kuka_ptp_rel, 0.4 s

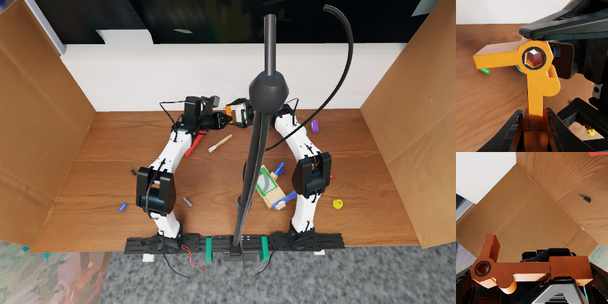R joints 17 110 105 -33 -52 102, 446 14 314, 25 89 -37, -72 -8 -69, 71. L joints -15 97 82 -14 43 -23, 436 20 297, 46 -82 -35, -53 -57 63, 14. Camera -184 42 995, 55 -2 -84, -2 -100 1

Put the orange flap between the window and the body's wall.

R: PTP_REL {A1 0.02, A2 -0.39, A3 -0.52, A4 0.36, A5 0.53, A6 0.36}
R: GRIP(82.6)
L: GRIP(0.0)
